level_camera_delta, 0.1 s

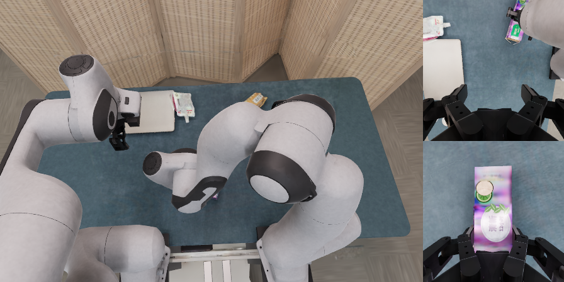R -88 1043 266, 27 96 4, -21 10 -97, 54. L -274 764 362, 1 100 0, 4 0 -100, 85. Camera 1078, -1 92 40, 100 1 0

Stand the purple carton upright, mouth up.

R502479500500500499501
